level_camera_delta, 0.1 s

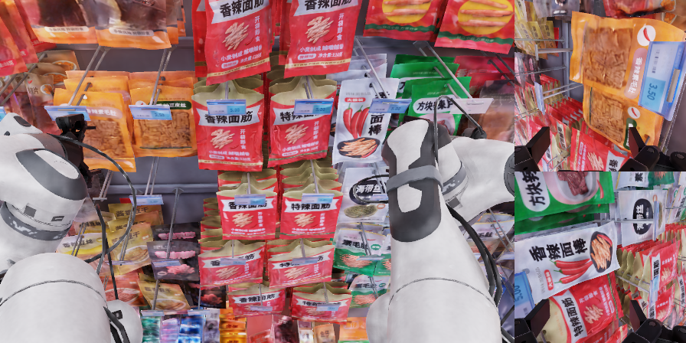R 306 646 699, -22 60 77, -8 78 -62, 88. L -339 633 677, 15 61 78, -8 -78 62, 88. Camera 2076, 1 72 70, 100 -1 0

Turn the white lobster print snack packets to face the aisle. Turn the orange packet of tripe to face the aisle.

R500482485507481477500 L512491482501521519500
